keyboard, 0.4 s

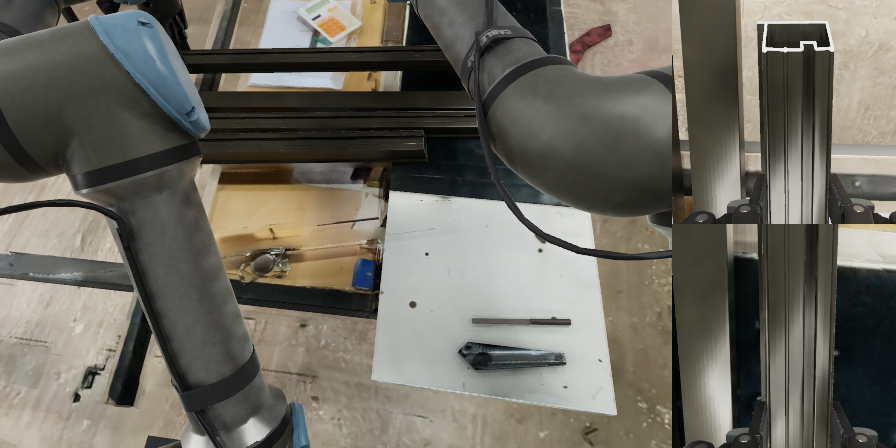R 200 681 724, 0 100 0, 4 0 100, 41. L -357 681 750, 0 100 1, 5 -1 100, 41. Camera 751, -6 89 46, 100 6 0

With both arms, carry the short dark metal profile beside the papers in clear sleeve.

R> d3 f36 w5 x15 L> d3 f36 w9 x15
